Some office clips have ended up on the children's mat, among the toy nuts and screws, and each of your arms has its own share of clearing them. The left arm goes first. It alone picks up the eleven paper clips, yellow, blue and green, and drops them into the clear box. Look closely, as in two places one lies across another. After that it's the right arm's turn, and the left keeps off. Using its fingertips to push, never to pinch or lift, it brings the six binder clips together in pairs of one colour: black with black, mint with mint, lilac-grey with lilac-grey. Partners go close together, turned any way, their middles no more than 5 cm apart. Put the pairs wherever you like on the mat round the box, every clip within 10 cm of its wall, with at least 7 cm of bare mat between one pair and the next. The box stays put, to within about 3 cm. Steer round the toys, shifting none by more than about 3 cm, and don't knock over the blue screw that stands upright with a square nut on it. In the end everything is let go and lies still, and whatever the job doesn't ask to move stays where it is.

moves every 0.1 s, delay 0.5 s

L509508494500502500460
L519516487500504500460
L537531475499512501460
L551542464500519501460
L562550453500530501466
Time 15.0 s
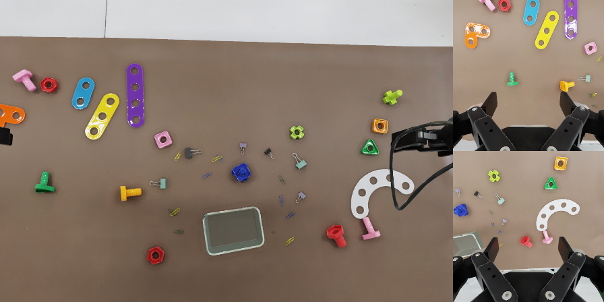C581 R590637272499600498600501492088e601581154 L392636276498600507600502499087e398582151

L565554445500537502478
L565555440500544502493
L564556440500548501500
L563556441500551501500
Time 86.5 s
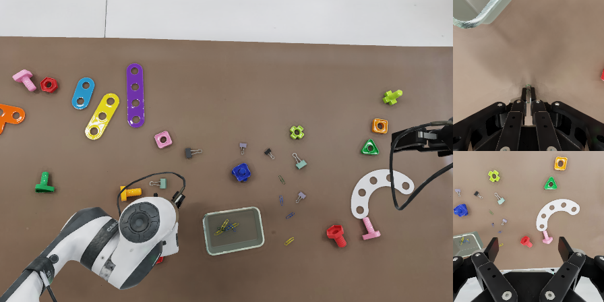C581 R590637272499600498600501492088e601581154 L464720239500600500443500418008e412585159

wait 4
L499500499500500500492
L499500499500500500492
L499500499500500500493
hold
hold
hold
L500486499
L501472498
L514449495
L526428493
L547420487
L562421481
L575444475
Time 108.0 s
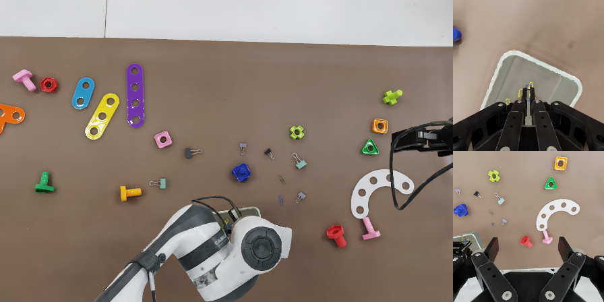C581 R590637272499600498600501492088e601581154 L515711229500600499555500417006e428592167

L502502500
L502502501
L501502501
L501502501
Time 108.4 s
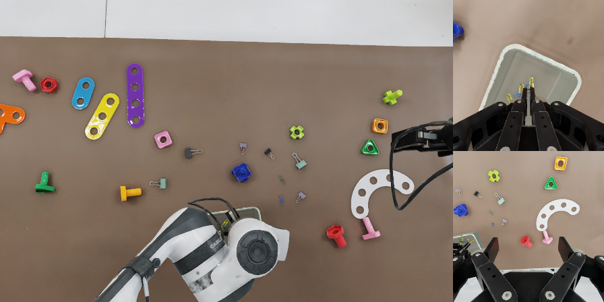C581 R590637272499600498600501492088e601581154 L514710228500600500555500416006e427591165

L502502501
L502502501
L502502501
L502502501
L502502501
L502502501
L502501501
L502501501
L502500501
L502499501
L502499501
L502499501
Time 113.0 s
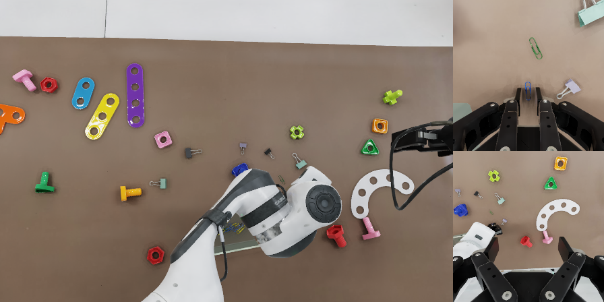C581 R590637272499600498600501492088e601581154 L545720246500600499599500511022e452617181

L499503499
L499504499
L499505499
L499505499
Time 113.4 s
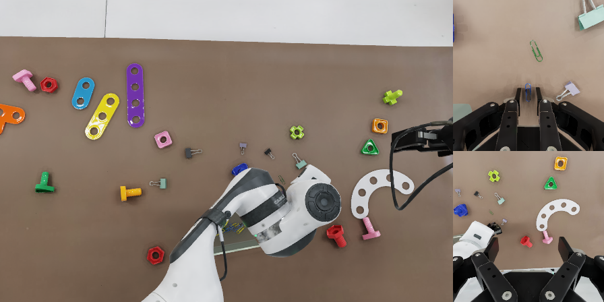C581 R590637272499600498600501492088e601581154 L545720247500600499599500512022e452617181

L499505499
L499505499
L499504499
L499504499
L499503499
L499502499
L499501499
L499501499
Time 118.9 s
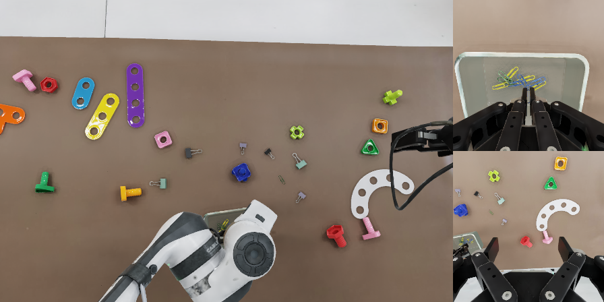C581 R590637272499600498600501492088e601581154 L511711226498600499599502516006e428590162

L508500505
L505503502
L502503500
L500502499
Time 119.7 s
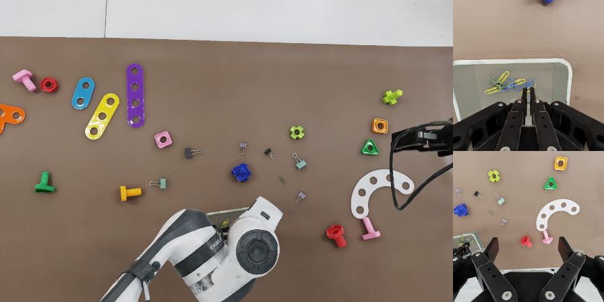C581 R590637272499600498600501492088e601581154 L515710229500600500599500512006e429591164

L498498499
L498498499
L498498499
L498498499
L498498499
L498498499
L498498499
L498498499
L498498499
L498498499
L498499499
L498500499
hold
L498501500
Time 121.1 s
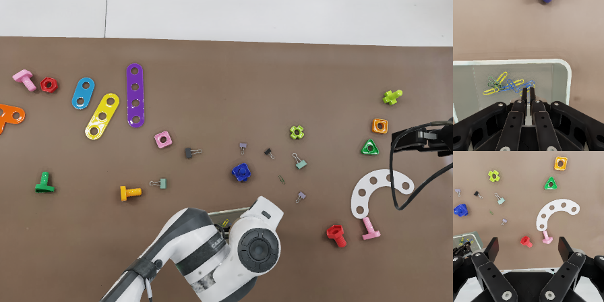C581 R590637272499600498600501492088e601581154 L515710229500600500599500512006e429591164

L499501500
L499501500500500500516
L499501500500500500516
L499501500500500500516
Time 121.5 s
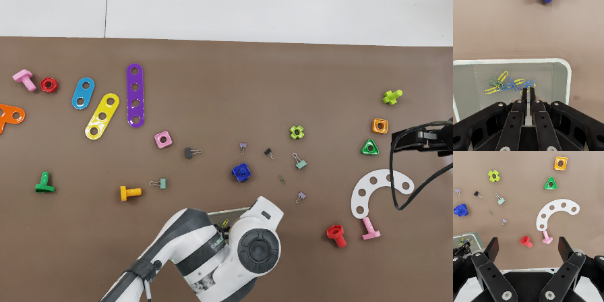C581 R590637272499600498600501492088e601581154 L515710229500600500599500512006e429591164

L499501500500500500505
hold
hold
hold
hold
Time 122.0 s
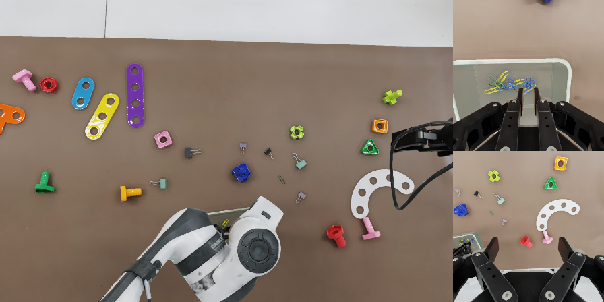C581 R590637272499600498600501492088e601581154 L514710229500600500599500512022e429591164

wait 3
L501490501
L502480502500498500500
L512466512500494500500
L521455523500490500500
L538463540499484500500
L551478554499480501500
L560504563499477501500
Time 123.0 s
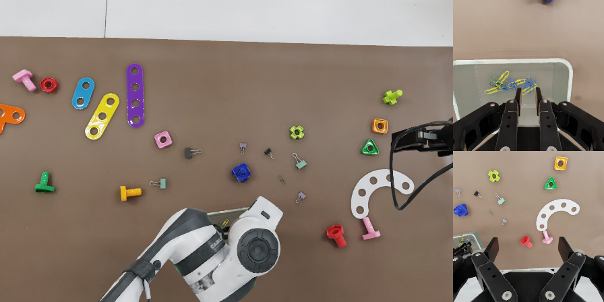C581 R590637272499600498600501492088e601581154 L514708229500600500599500513022e429591163

L567528569498476502500
L568548569498478502500
L568556566498481502500
L557559553499487502500
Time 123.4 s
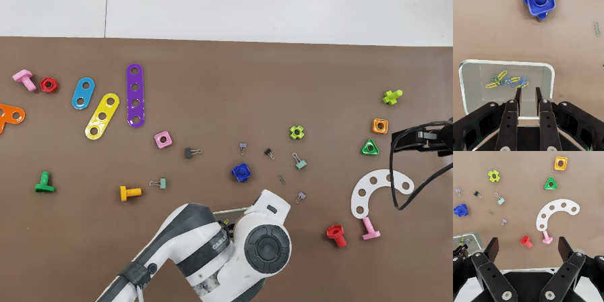C581 R590637272499600498600501492088e601581154 L519695235501600501597498524022e431593165

L546557540500491502500
L532549524500495502500
L521539513501497502500
L513524507
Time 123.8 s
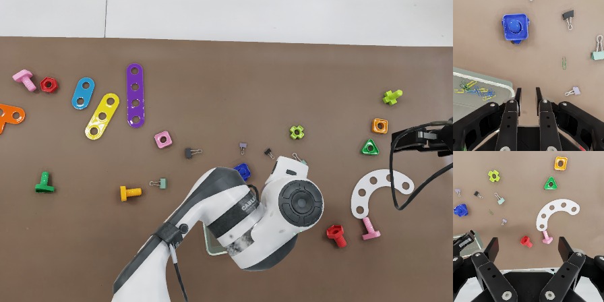C581 R590637272499600498600501492088e601581154 L536702254501600499588499547022e444608178

L509512505
L507506504
L507505504
L506507503
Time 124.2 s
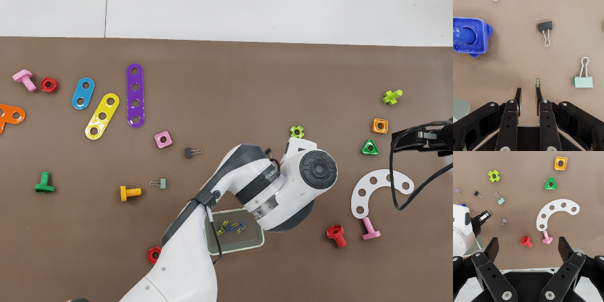C581 R590637272499600498600501492088e601581154 L543715261501600499586500551022e452622186

L505508502
L505509502
L505509502
L504507503
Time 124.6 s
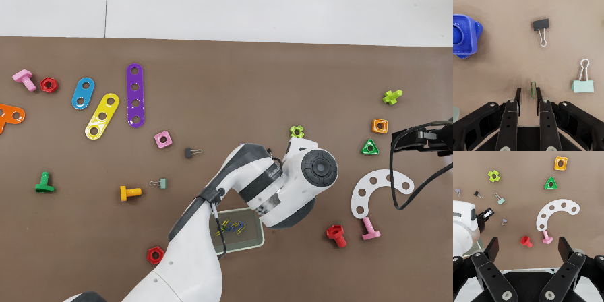C581 R590637272499600498600501492088e601581154 L544716262501600499586500551022e454626186

L502505503
L500502502
L500501501
hold
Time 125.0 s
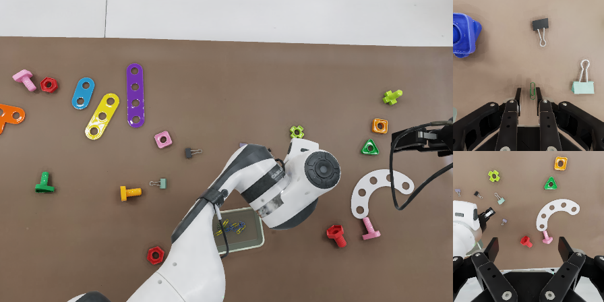C581 R590637272499600498600501492088e601581154 L545719262499600500586501552022e455627186

hold
hold
hold
L499499501499500499486
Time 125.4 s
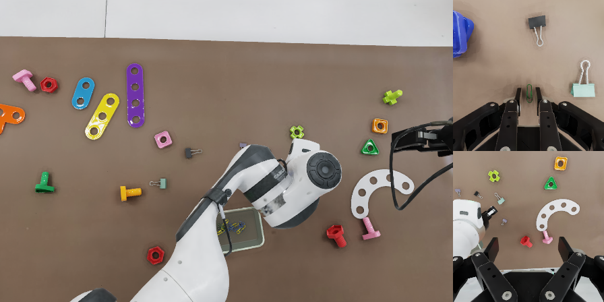C581 R590637272499600498600501492088e601581154 L546720262499600500586501552022e456629186

L499499501499500499486
L499500501499500499487
hold
hold
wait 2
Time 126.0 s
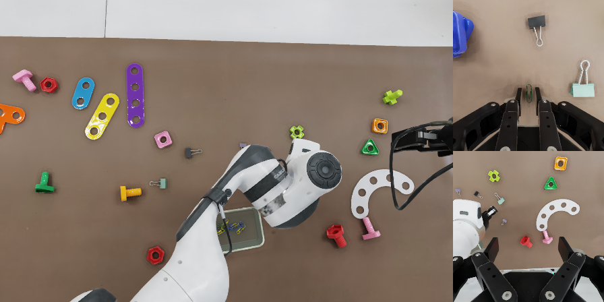C581 R590637272499600498600501492088e601581154 L546720262499600500586501552008e456629187

L501500498
L501500498
L501500498
L501500498
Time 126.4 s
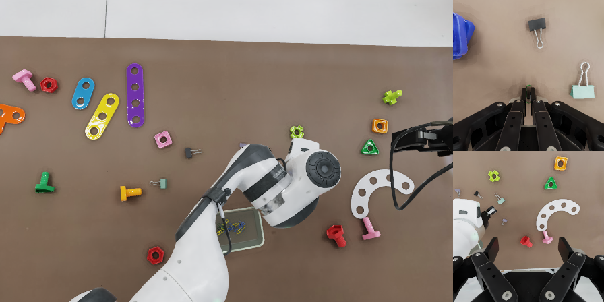C581 R590637272499600498600501492088e601581154 L545720263499600500585501552008e456629187

hold
hold
L500500499500501500492
L500500499500501500492
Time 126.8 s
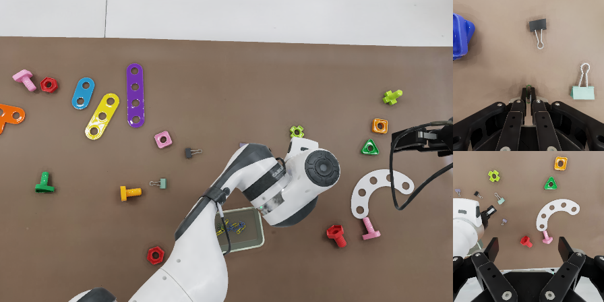C581 R590637272499600498600501492088e601581154 L545720263500600500585501553008e456629187

L500500500500500500493
L499500500
hold
hold
hold
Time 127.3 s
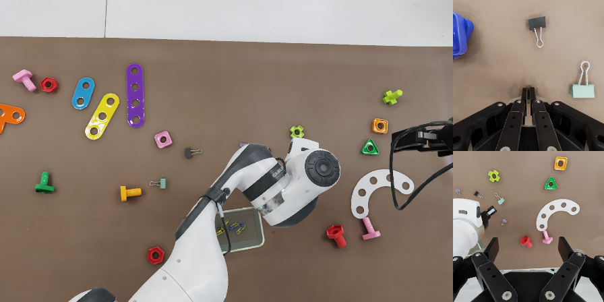C581 R590637272499600498600501492088e601581154 L546720262500600499586500552006e456629187

hold
L500488499
L499476499
L493455492
L486437486
L472430471
L459431458
L444447443
L434462433
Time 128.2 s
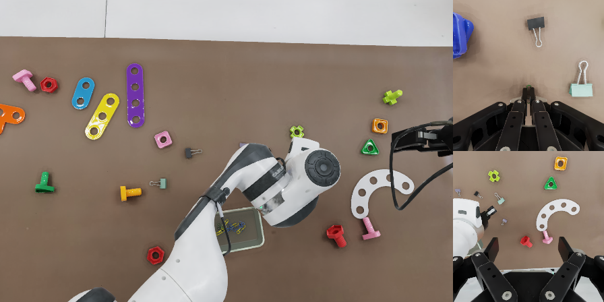C581 R590637272499600498600501492088e601581154 L546718263500600500586500552006e454626186

L429485428
L427503426
L435525435
L443540444
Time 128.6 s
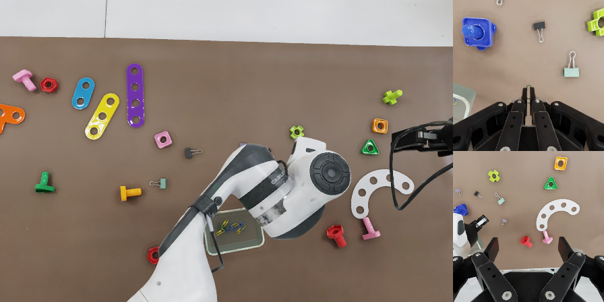C581 R590637272499600498600501492088e601581154 L539697255501600500586499551006e446611178

L460545461501497500494
L474544474501497499494
L486528486501497499494
L493512492501497499494
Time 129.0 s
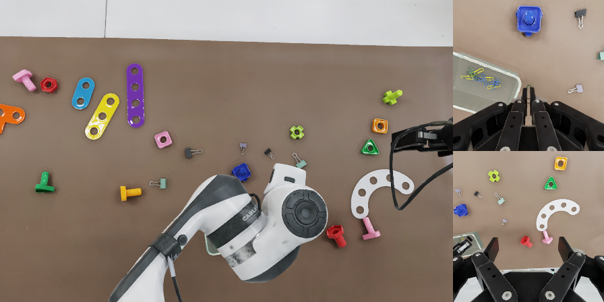C581 R590637272499600498600501492088e601581154 L525696239499600499587501550006e436597169

L498500496501497499494
L500496498501497499494
L500495499501497499494
L500495499501497499494
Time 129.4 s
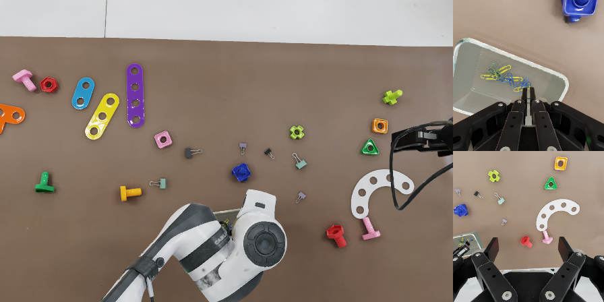C581 R590637272499600498600501492088e601581154 L515710230499600499587501550006e431592164

L500495498
L499496498
L498497497
L498499497
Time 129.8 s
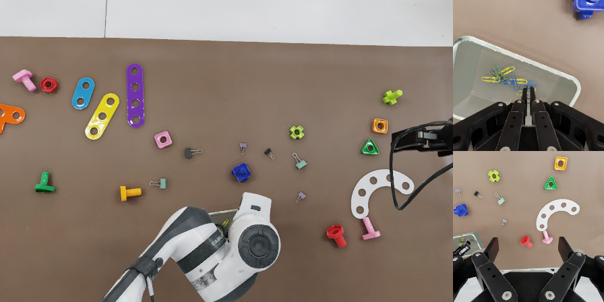C581 R590637272499600498600501492088e601581154 L514711229499600499587501550006e431592164

L498500498
hold
hold
hold
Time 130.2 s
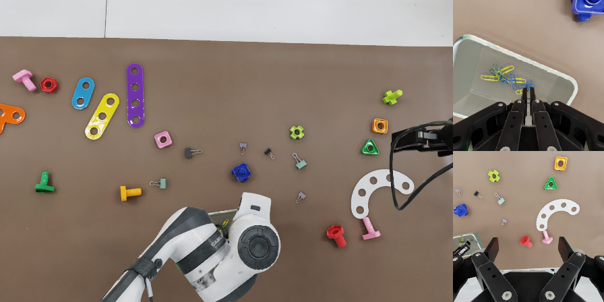C581 R590637272499600498600501492088e601581154 L514710229500600500585500552006e430591163

hold
L500500501500500500516
L500500501500500500516
L500500501500500500516
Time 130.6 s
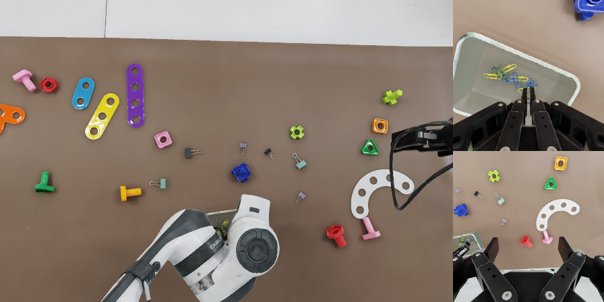C581 R590637272499600498600501492088e601581154 L514710228500600500585500552006e430591163

L500500501500500500505
hold
hold
hold
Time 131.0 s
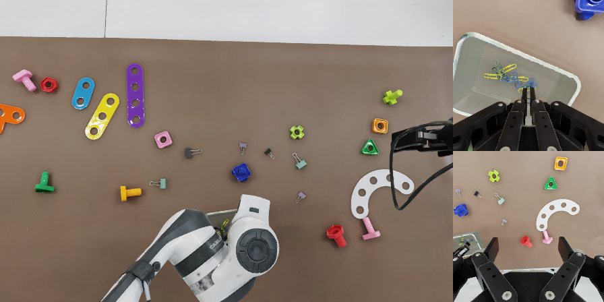C581 R590637272499600498600501492088e601581154 L514710228500600500585500552017e430591163

hold
hold
hold
hold
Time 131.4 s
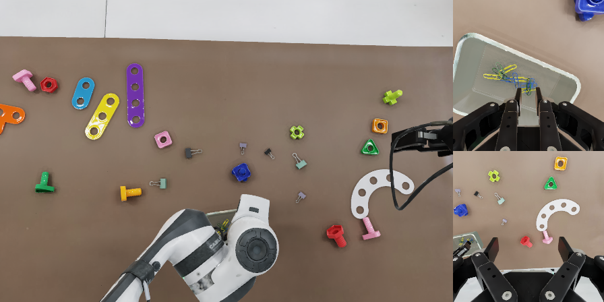C581 R590637272499600498600501492088e601581154 L514710229500600500585500552022e429590162

L497491502
L493481502
L471473506
L449468508
L425467509
L408468510
L400471508
L399472506
L401474504
L403475504
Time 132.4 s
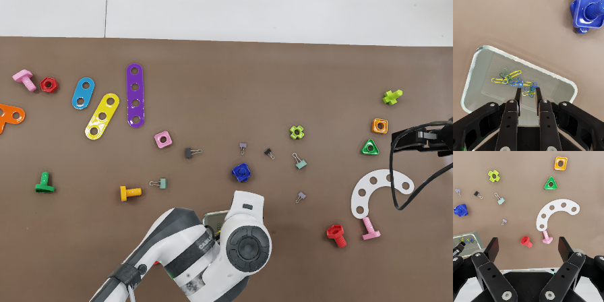C581 R590637272499600498600501492088e601581154 L502702233501600501585499553022e421587158

L404476505
L404476507
L403476509500503502500
L402476510501503503500
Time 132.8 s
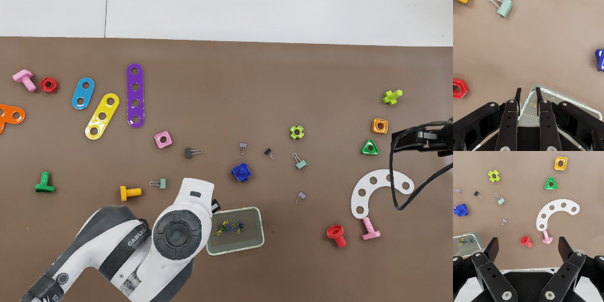C581 R590637272499600498600501492088e601581154 L477695238501600500584499554022e409583151

L401476511502503504500
L400477512502503505500
L405478511501503505500
L409479510501503505500
